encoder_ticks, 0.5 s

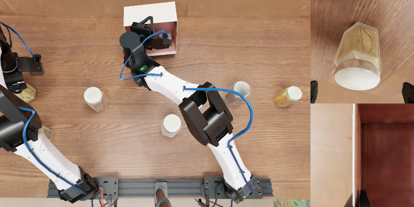R joints 41 139 104 31 57 88, 564 43 211, 96 -29 -3, -6 -9 -99, 3. L joints 29 126 115 -74 -20 97, 363 523 131, -10 34 -93, -92 -39 -5, 89. Camera 63 35 791, 31 -2 -95, 0 -100 2
2514,3632,3237,2396,2699,3045,3,2376,3481,3356,1211,1816,3147,89

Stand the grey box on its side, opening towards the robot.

2526,3684,3325,2392,2759,3091,0,2382,3532,3427,1186,1762,3184,88
